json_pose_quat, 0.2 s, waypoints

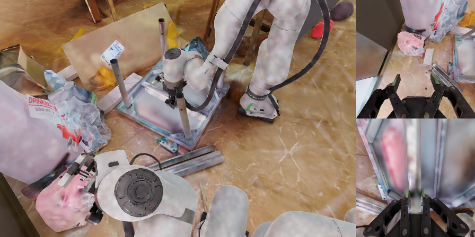R 390 -126 118, -1 0 -100, -16 -99 0, 32. L 351 440 412, 50 0 -87, 0 -100 0, 85. Camera 100 490 1024, 22 -50 -84, -92 -40 0
{"right": {"position": [0.390, -0.126, 0.118], "rotation": [0.001, 0.997, -0.080, -0.003], "gripper": 0.032}, "left": {"position": [0.351, 0.440, 0.412], "rotation": [0.001, 0.966, 0.003, 0.257], "gripper": 0.085}}

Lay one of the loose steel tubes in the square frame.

{"right": {"position": [0.436, -0.117, 0.088], "rotation": [0.002, 0.998, -0.058, -0.002], "gripper": 0.000}, "left": {"gripper": 0.086}}
